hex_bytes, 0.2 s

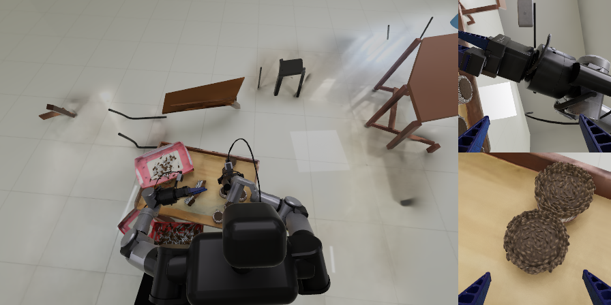R 10 1164 434, -14 79 60, 97 1 22, 87. L -124 1036 311, 97 -7 25, -2 -98 -20, 87. Camera 1240, 1 89 45, 100 -1 0

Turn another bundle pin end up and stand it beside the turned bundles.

8197FF89380080080027180080080080080080026B
